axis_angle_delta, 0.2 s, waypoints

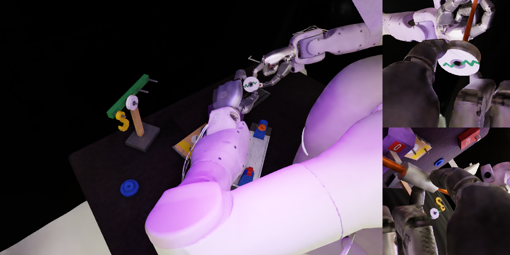R 410 -96 194, -17 62 -77, -97 -24 1, 14, tips -52 -84 193, -47 -103 193, -28 -77 100, -9 -79 93, 10 -87 83. L 378 33 266, 15 -90 -41, 91 -4 42, 43, tips -53 71 198, -54 127 200, -23 75 103, -3 77 97, 16 85 87. Camera 59 525 703, 52 -42 -75, -63 -78 -1

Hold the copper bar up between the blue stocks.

right position: 0.0 0.0 0.0; rotation: 0.25 -0.67 -0.70 0.1; gripper: 0.0; thumb: 0.0 0.0 0.0
left position: 0.2 -0.3 -0.2; rotation: 0.78 0.57 -0.24 0.2; gripper: 0.0; thumb: 0.0 0.0 0.0; index: 0.0 0.0 0.0
